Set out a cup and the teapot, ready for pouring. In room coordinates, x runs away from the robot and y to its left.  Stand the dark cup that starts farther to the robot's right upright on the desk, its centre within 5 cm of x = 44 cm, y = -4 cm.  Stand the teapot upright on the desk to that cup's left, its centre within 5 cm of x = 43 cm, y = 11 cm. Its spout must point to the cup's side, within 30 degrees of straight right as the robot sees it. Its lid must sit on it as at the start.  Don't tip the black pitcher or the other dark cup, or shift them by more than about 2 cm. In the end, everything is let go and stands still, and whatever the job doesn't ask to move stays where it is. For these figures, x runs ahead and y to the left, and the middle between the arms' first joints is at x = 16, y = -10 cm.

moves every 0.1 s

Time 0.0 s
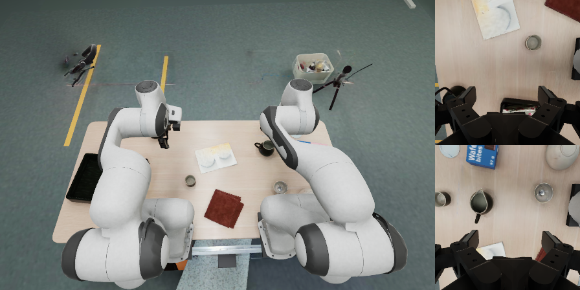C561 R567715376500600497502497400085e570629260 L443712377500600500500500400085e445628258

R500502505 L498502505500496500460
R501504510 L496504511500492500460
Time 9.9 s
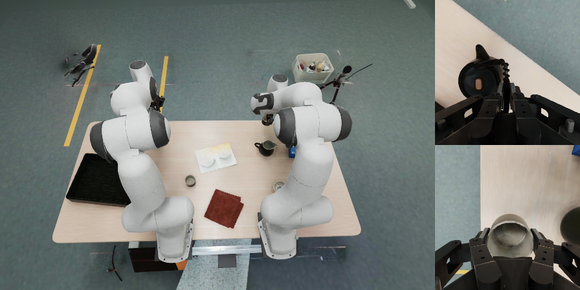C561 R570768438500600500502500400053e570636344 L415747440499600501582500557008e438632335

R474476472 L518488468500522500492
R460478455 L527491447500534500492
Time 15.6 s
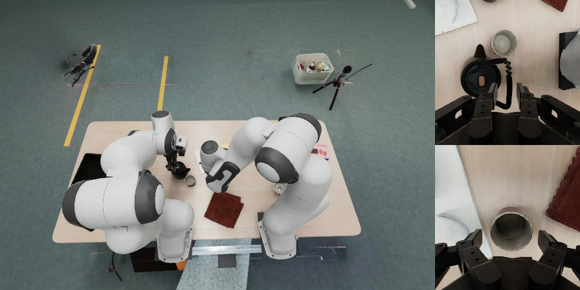C561 R489779358498600500500500400075e549627320 L444754361502596471493471405028e441621284

R511446499 L500462508
R512450497500498497500 L500465506
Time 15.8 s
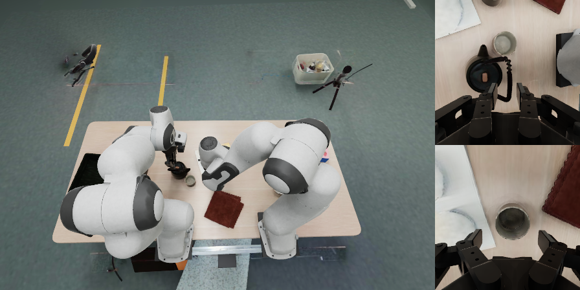C561 R489772358498600500500500400075e552624313 L444749363502596471492472404028e441622281

R512463496 L499475503
R511475495 L499483500
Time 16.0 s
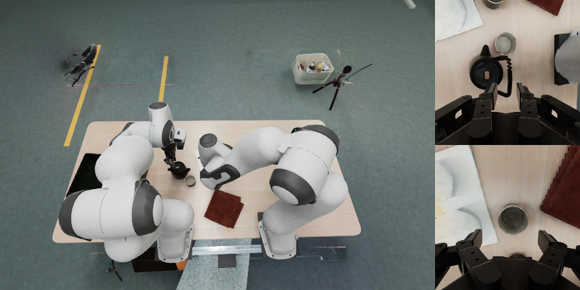C561 R490766359499600501501501400075e554623307 L444745364502596472492472404028e440622279

R510486494 L499491498
R508494493 L499496497
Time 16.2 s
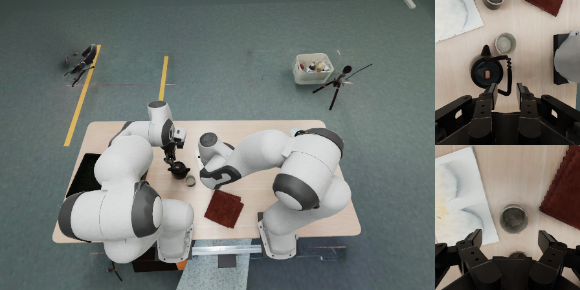C561 R491764359499600502501502400075e556622304 L444744364502596472492472404028e440622278

R507497493 L499498496
R506498493 L499498496
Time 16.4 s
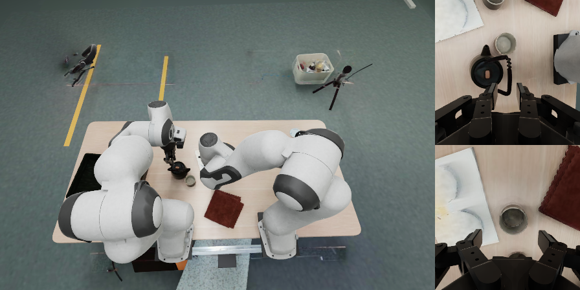C561 R491764359499600502501502400075e556622304 L444744364502596472492472404028e440622278

R505497494 L499498496
R505497494 L499498496
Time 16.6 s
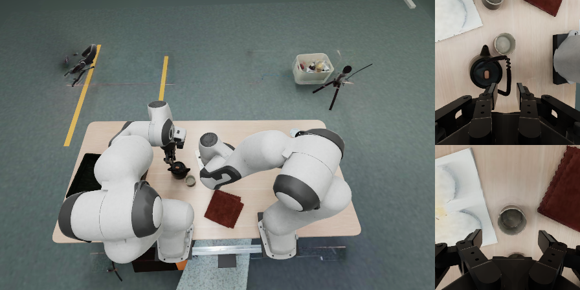C561 R491764358500600501501501400075e556622304 L444744363502596471492472404028e440622278

R504497496 L499498498
R504497498 L499498499
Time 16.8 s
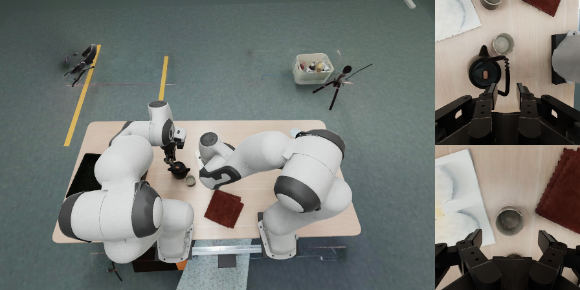C561 R492764357500600500502500400075e556622303 L444744363502596471492471405028e441622278

R503498499
hold
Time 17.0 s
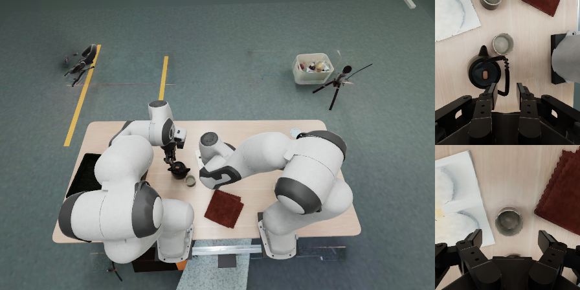C561 R492763357500600500502500400075e556622302 L444743363502596471492471405028e441622278

hold
hold
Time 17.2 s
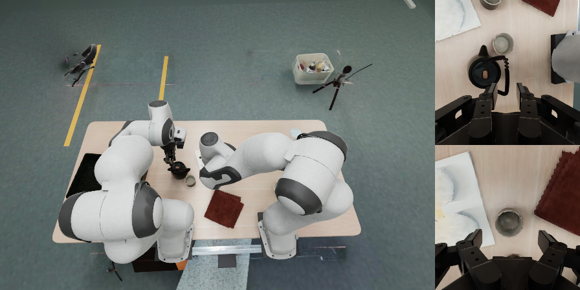C561 R492763357500600500502500400075e557622302 L444743363502596471492471405028e441622278

hold
hold
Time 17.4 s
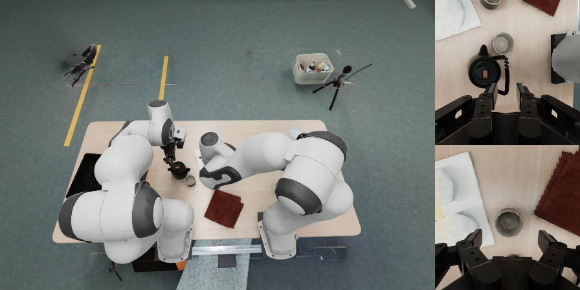C561 R492763357500600500502500400075e557622302 L444743363502596471492471405028e441622278

hold
hold
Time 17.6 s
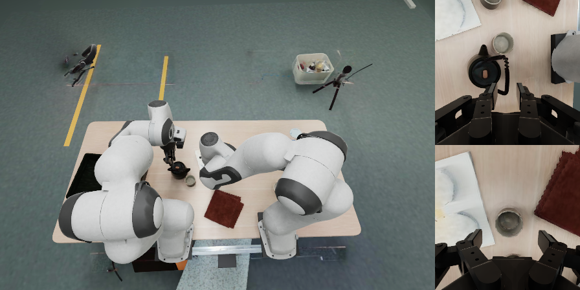C561 R492763357500600500502500400075e557622302 L444743363502596471492471405028e441622278

hold
hold
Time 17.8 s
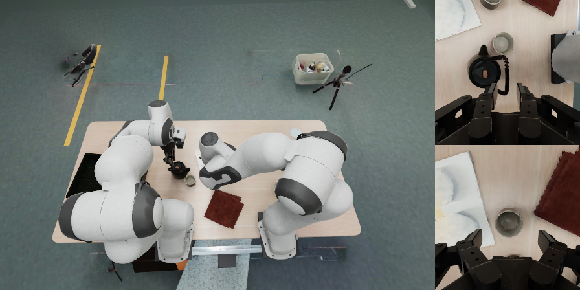C561 R492763357500600500502500400075e557622302 L444743363502596471492471405028e441622278

hold
hold
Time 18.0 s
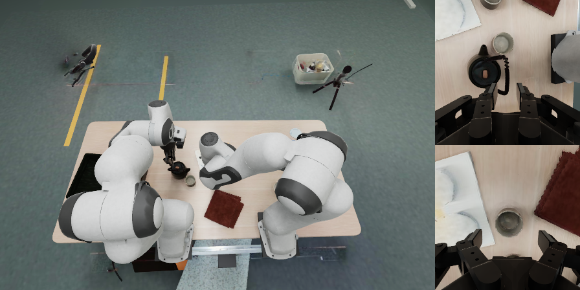C561 R492763357500600500502500400075e557622302 L444743363502596471492471405028e441622278

hold
hold
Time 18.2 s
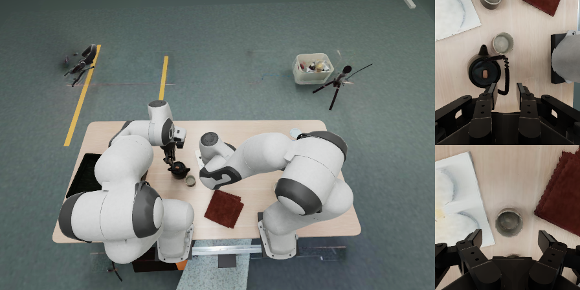C561 R492763357500600500502500400075e557622302 L444743363502596471492471405028e441622278

hold
hold
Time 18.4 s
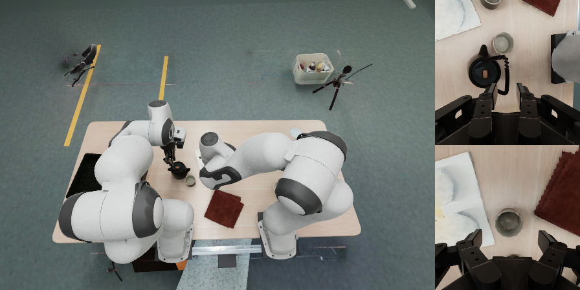C561 R492763357500600500502500400075e557622302 L444743363502596471493471405028e441622278

done
